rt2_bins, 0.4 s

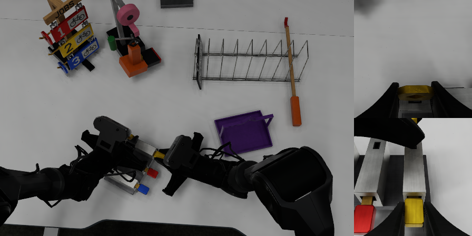R 294 4 39, 34 77 -54, 91 -41 0, 18. L 327 88 71, 70 -31 -65, -41 -91 -1, 30. Camera 4 -54 954, 40 3 -92, 7 -100 0

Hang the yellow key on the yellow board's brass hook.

0 128 125 129 129 127 128 255 131 131 150 130 128 127 255
